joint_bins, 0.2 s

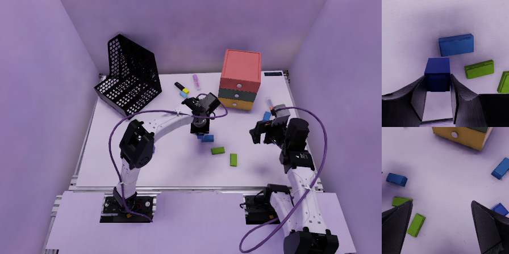R joints -7 40 35 -21 -25 -3, 265 -264 187, 86 33 -39, 30 -94 -13, 82. L joints -48 118 101 -56 -11 -41, 305 -17 90, 34 -9 -94, -11 -99 6, 31. Camera -185 8 952, 52 2 -86, 0 -100 -2

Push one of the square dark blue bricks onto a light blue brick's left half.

128 128 128 128 128 128 255 126 139 146 121 125 121 52
